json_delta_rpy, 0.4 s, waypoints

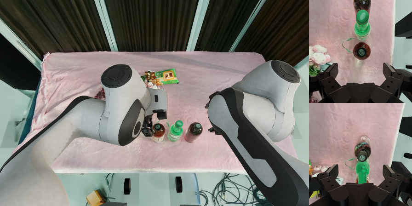R 443 -205 277, 0 21 -98, -100 -6 -1, 85. L 431 17 273, 2 -21 -98, -100 -6 -1, 85. Camera 223 0 909, 40 1 -92, 3 -100 0

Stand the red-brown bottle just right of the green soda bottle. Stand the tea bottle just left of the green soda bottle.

{"right": {"position": {"x": 1.1, "y": -1.7, "z": -3.5}, "rotation": {"roll": -0.3, "pitch": 0.3, "yaw": 0.1}}, "left": {"position": {"x": 2.2, "y": -0.8, "z": -1.4}, "rotation": {"roll": 0.0, "pitch": 0.5, "yaw": 0.4}}}
